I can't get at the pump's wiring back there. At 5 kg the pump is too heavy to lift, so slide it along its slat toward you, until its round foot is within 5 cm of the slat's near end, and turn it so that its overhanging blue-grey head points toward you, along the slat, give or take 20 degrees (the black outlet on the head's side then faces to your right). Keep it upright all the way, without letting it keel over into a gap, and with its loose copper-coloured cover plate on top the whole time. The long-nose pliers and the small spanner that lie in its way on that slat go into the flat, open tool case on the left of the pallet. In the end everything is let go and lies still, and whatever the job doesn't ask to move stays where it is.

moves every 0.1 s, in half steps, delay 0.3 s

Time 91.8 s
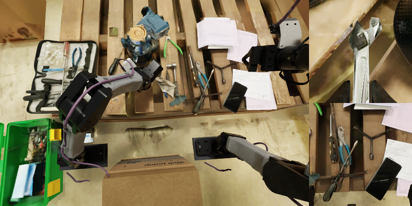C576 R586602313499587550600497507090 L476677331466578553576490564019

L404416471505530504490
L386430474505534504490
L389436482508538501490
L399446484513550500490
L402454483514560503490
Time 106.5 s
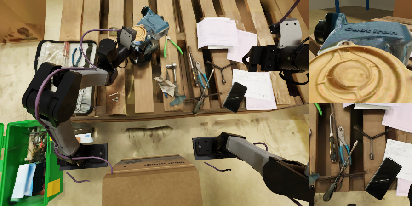C576 R586602313499587550600497507090 L489641362563510577577500437087

hold
hold
L503502497
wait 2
L503502497
hold
L487500506500494500490
L473496515502484501490
L457494523502476501490
L446492529504470500490
L439494531504462501490
L432494534504454501490
L433494531502446501490
L434496529502438501490
L444496520502438501490
L453496512500440500490
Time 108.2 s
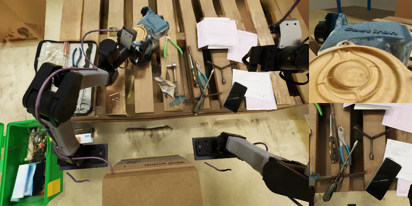C576 R586602313499587550600497507090 L489641362560510579579500439087

L475500499500448500490
L496504488500458500490
L514510475497468501490
L535508464497480501490
L544508461497490501490
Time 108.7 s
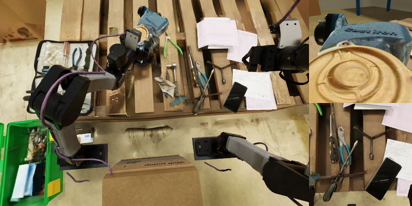C576 R586602313499587550600497507090 L491641362543510590590500457087

L550508457497494501490
L561512452496498500490
L556520448495496502490
L553524443494496504490
L549532437493500506490
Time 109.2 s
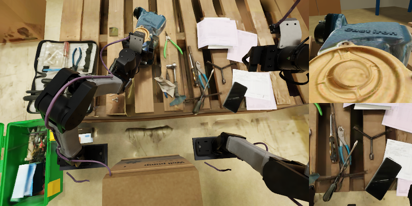C576 R586602313499587550600497507090 L491641360527510596596500473087

L547536430493504506490
L546536428493510506490
L546540423491514507490
L546544423491516507490
L553542415488520508490
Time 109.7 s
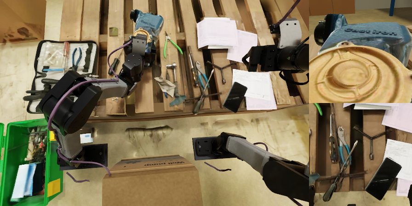C576 R586602313499587550600497507090 L491640357516509598599501484087

L544542410488518508490
L546540410486518508490
L544544416486518508490
L542542422486518508490
L540540421486520508490
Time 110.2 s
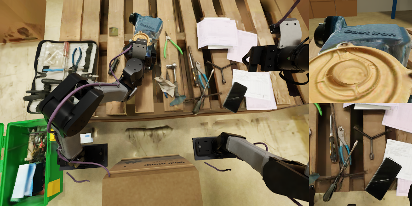C576 R586602313499587550600497507090 L492640352515507599599501485087

L540538421486520510490
L538542420486520510490
L538540420486518510490
L538538422488518510490
L536540422488518510490
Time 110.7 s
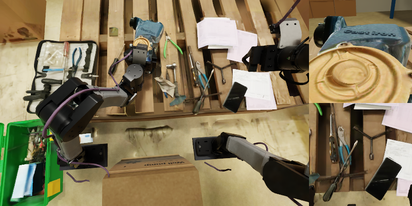C576 R586602313499587550600497507090 L492640347516507598599500484087

L542538415488522510490
L535540411488520508490
L538534414488520508490
L542536411488522508490
L534538410488520508490
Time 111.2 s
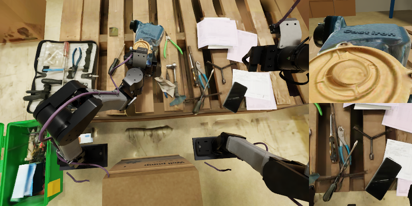C576 R586602313499587550600497507090 L493640342517507598599501483086

L537536413488520508490
L534542421488520508490
L532542425488520508490
L531540424488520508490
L531538422488520510490
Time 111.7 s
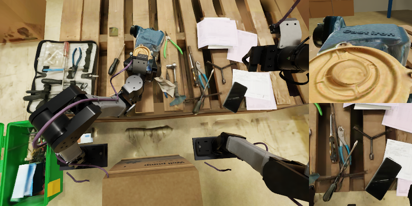C576 R586602313499587550600497507090 L493640336518507598598501482086

L532538420488520510490
L531534422488520510490
L529530423488520510490
L529530423488520510490
L528528425490520509490
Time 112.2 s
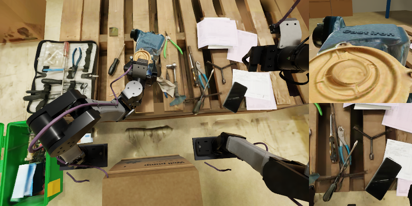C576 R586602313499587550600497507090 L493640331519507598598500481086

L528526425490520509490
L527528427490520509490
L525528426490522509490
L525526426492522510490
L525524426492522510490
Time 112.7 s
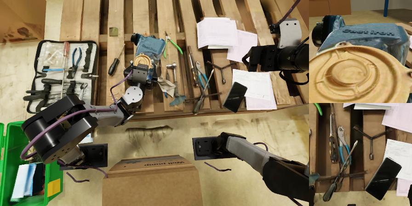C576 R586602313499587550600497507090 L494640326520508598598500479086

L525524426493522508490
L525528426493522508490
L525530428493522508490
L525532428493522508490
L525530426493522508490
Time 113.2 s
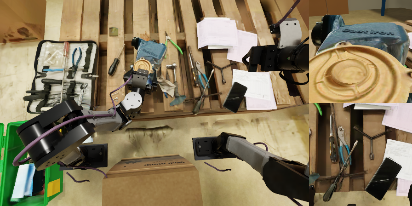C576 R586602313499587550600497507090 L494640320523508597597500477086

L524530424493522508490
L524530424491522507490
L524526426491522507490
L522530436490522509490
L523532438492522510490
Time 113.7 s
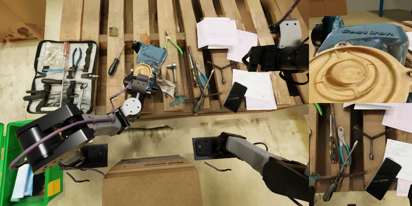C576 R586602313499587550600497507090 L494640315524507597597501476086

L522536440493522508490
L521534437493522508490
L522532436493522508490
L521530437492522510490
L522530442490522509490
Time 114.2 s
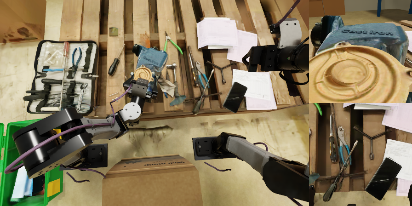C576 R586602313499587550600497507090 L495640312526507596597500474086

L522534446490520509490
L521532450490520509490
L522530453490520509490
L500500500500500500490
hold
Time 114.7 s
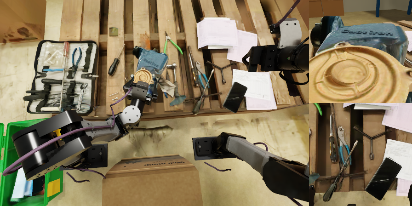C576 R586602313499587550600497507090 L495640310526507596596500474086

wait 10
R491502501501492498500 L521498484500514500490
R482504502500484494500 L540498472500526500490
R464508504500464487500 L556500459500540500490
R449512505501448481500 L570502445500554500490
R440516505502436477500 L565502439499564502490
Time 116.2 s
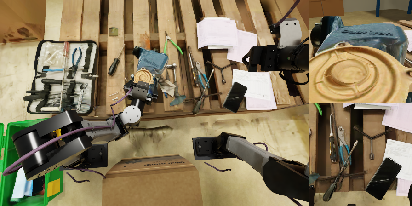C576 R586602313499587550600496509090 L495640310526507596596501474086

R438514507505432474500 L563504434499574502490
R438514507505430474500 L556506429497582503490
R437512509505428474500 L550508429497582503490
R437512509506428472500 L544510427497582503490
R438516511504428472500 L540512427497580503490
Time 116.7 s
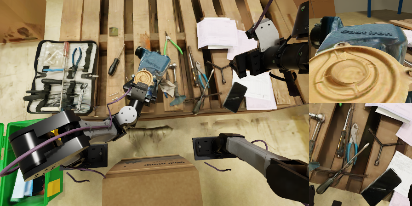C576 R574605314490588547588486544090 L496640308539507592592501461085

R438520511503428474500 L534514427497580503490
R440520512503428474500 L527514427497580503490
R438518511504428472495 L524516426496580505490
R436516510504426472495 L518516423494578504490
R436510510506426472500 L514516422494578504490
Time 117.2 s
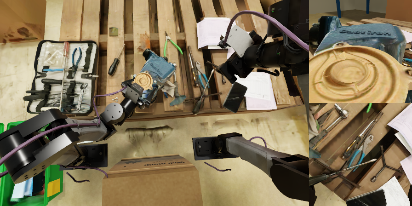C576 R561608315483589543557473578090 L496640305564506577577500436085

R440506512507428475500 L512516421494576504490
R439506509507428475500 L508516422495576502490
R440508507505428474500 L504516420495576502490
R440512507504428472500 L501514423495576502490
R441514504504428472500 L498512427496576500490
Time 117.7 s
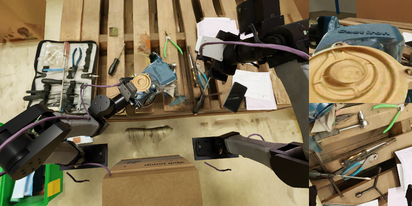C576 R548611316478591535512467594085 L494641303582507557557499418084

R444516501502428471500 L494510430496574500490
R445516499502426471500 L491508433494574500490
R445514499500426470500 L488506436494572500490
R446516497500426470500 L483504438494572498490
R446520495499426470495 L480502439495572496490
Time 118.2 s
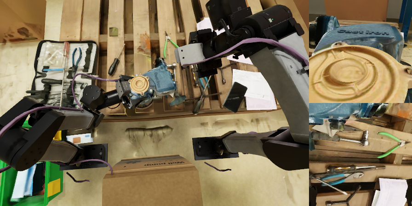C576 R534613319477593528465465587085 L492641300595506531531499405084

R450522492499426470495 L477498440495570496490
R456520492499432470500 L476496444495566496490
R460518492498436471500 L473494447494562493490
R476516491496452475500 L476494450494554493490
R489514489495464479500 L478492451494546493490
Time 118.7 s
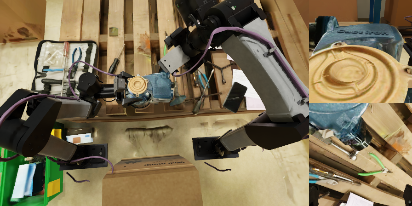C576 R520616320480596521427471561081 L490641299600506504504499400084

R503514486496478483500 L481492454493536495490
R509510486494486487500 L484492458493532495490
R509510486495492490500 L484492458493530495490
R509508488495494492500 L484492458493528495490
R508508490495496492500 L486492458493528495490
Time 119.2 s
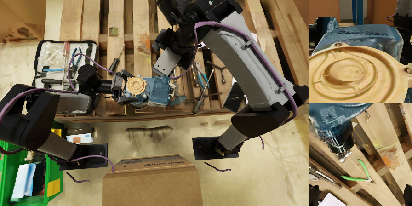C576 R516617321483597519413476544081 L488641298600505492492499400084

R509508488495496492500 L486492458493528495490
R506508489494498493500 L486492458493528495490
R506508489494498493500 L486492458493528495490
R506508489494498493500 L486492458493528495490
R506508489494498493500 L486492458493528495490
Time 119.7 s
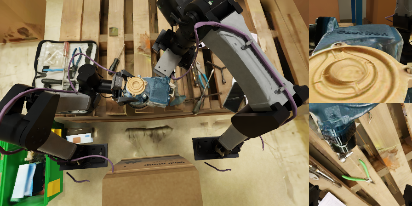C576 R516617321484597519413477543081 L488641298600505491491499400084

R505508491496498494500 L486492458493526495490
R505508491496498494500 L486492458493526495490
R505508491496498494500 L488492459493526495490
R505508491496498494500 L488492459493526495490
R505508493496498494500 L488492459493526495490
R505508493496498494500 L488492459495524496490
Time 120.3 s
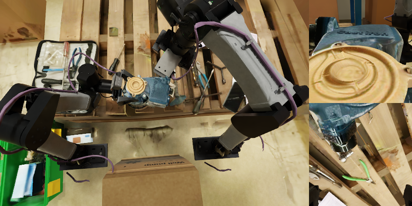C576 R516617320484597519413477543081 L488641298599504490490499400084

R505506493496498494500 L488492459495524496490
R505506493496498494500 L488492459493524495490
R504506495496498494500 L488492459493524495490
R502508494496498494500 L488492459495524496490
R502508494498498495500 L488492459495524496490
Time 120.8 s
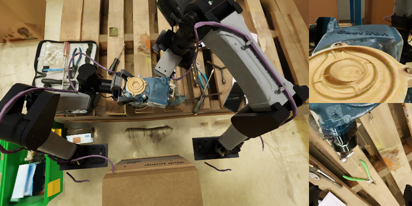C576 R516617320484597518412478543081 L488641298599504490490499400084

R505508493498498495500 L488492459494524498490
R505508493497498497500 L488492459494524498490
R505508491495498496500 L488494459494524498490
R505508491495498496500 L489494460493522497490
R505508491495498496500 L489492460493522495490
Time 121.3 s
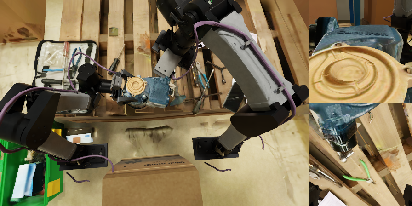C576 R516617320484597518412478543081 L488641298599504489489499401084

R505508491495498496500 L489492460493520495490
R505508491495498496500 L489492460493520495490
R505518487492496493500 L492494471495516496490
R504526484489496489500 L494496483497510497490
R500546477483492483500 L498496495499506497490
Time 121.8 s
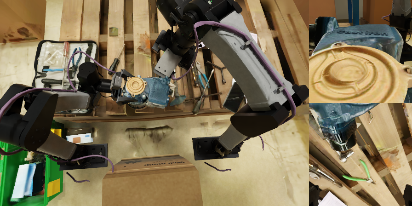C576 R516617320484597518412478542081 L488641298599505488488499401084

R497566469476488478500 L500498504500500500490
R497574469474488478500 L500494504500500500514
R502572471476490478500 L500490504500500500507
R505560476483492483500 L489488507500496500506
R505550481490494488500 L478490513502490501500
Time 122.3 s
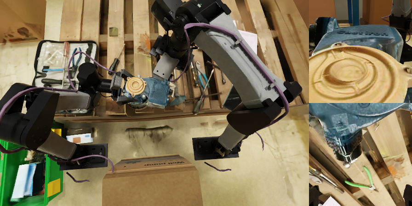C576 R515624317491599510409488539081 L488641298599504488488499401084

R504546484493494491500 L456486516502480501500
R501544492496494494500 L435486519504472500500
R500540496497496497500 L423488518504466501500
R500538496499496497500 L421488517506466502500
R500534496499496497500 L418480521504458506500
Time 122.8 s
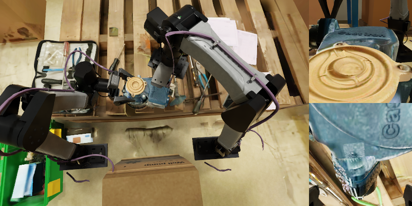C576 R515634314498600501407498536081 L482639298600503491491496400089

R498530495 L414476524503448510500
R497520497501496498500 L406472529497432518500
R499514497 L401472538490418526500
R501508498 L395474542484408530500
R503506497 L391486540475404531500
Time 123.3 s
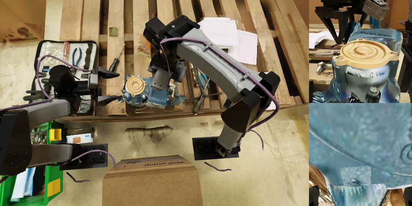C576 R515641313500600499406500535081 L465632301599505516516498401089

R506506496 L385492538462404533500
R506504496 L380488534456406533500
R506504496 L376480524444412535500
R506504496 L375482509434416535500
R506504496 L376488494425418534500
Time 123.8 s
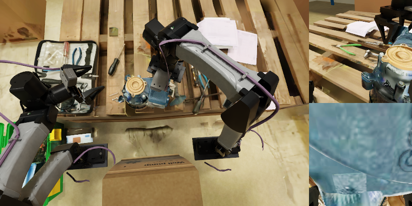C576 R515641313499600500406499534081 L448620305576521561563498422089

R506504496 L377492480421420535500
R506504496 L375498468417420533500
R506504496 L372494461417420533500
R504502495 L377494456422424531500
R503500497 L386492451429430531500
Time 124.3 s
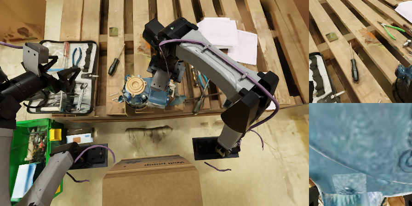C576 R515641313499600500406500534081 L429606309539554575591491459089

R501500496 L407502451441444527500
R501500496 L426506451453456523500
R501500496 L448514455468472518500
L462510464481482516500
L471506474488488515500
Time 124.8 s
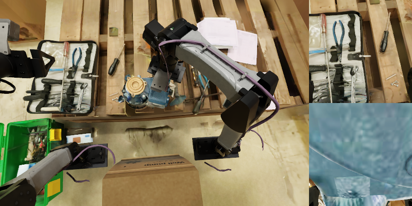C576 R515642313500600500406500534081 L414600307509581558600493496089

L472502483494490515500
L474498488497492514500
L476496491497492514500
L476496491497494514500
L476496491497494514500
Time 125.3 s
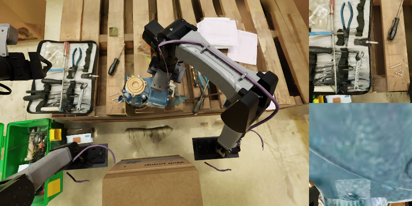C576 R515642313501600500406501534081 L412602304505586552600494501089

L475496493500494513500
L477494493500494513500
L477494493500494513500
L477494493499494515500
L477496493500494513500
L477494493500494513500
L477496493500494513500
L477494493500494513500
L477494493500494513500
L477496493500494513500
L477494493500494513500
L477494493500494513500
L477494493500494513500
L477494493500494513500
L477494493500494513500
L479494494500496513500
L485494494500498511500
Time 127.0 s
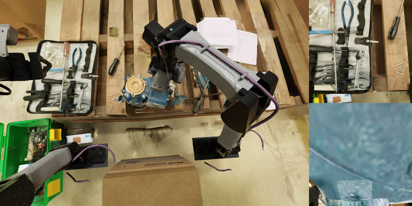C576 R515642313501600499406501534081 L412602303504586551600494502089

L491496497500498506500
L495498496
L497498497
L497498497
hold
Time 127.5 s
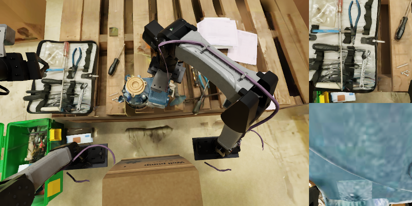C576 R515642313501600499406501534081 L409602303499586551600498505089

R500498500500500500460
R500498500500500500460
R500498500500500500460
R497498501501500503460
R497498501499500502460
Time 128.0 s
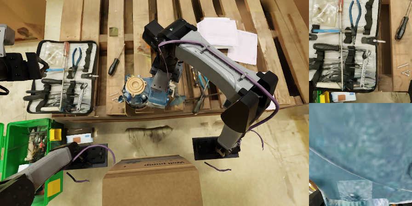C576 R515642313501600499406502534051 L409602303499586551600499505089

R497498501499500502460
R491496495498504506490
R485494490497506509490
R481492482495516513490
R479492477494526515490
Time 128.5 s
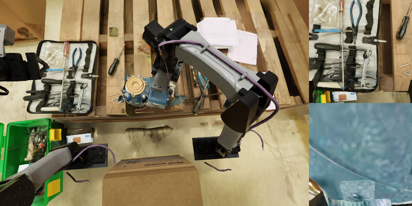C576 R515642313501600499406502534051 L409602303498586551600499505089

R480492469496536518490
R480492467496546518490
R477492464496550518490
R473490464497552518490
R471490464497554520490
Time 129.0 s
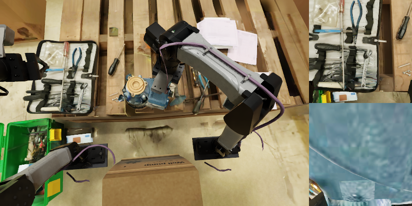C576 R517642310501600499410502543051 L409601303498586551600500504089

R471490464497558520490
R466490466498558523490
R463490467498558523490
R462490469500560523490
R460488470500560523490
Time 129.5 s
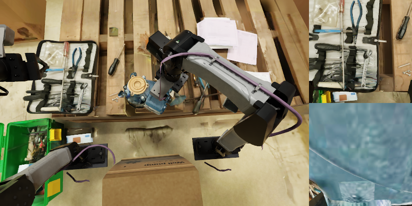C576 R520642303502600499422502563051 L409601303498586551600500504089

R457488473500560523490
R453488476502558524490
R451488482502554524490
R452488486504550525490
R451488494504540525490
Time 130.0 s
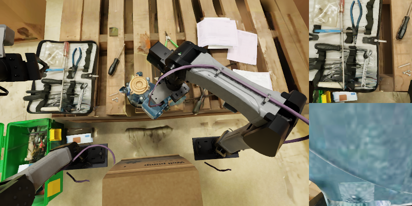C576 R521642294503600499440503580051 L409601303498586551600500504089

R451488501504534525490
R460490509505520521490
R470492512503512514490
R471492515505510515490
R471492515505510515490
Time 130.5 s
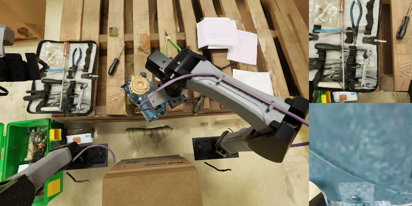C576 R521642290503600498452503588051 L409601303498586551600500504089

R471492515505510515490
R471492515505510515490
R471492515505510515490
R471492515505510515490
R471492515503510514490
R472492513503510514490
R472492513503508514490
R472492513505506515490
R474492514505506515490
R473492515506504513490
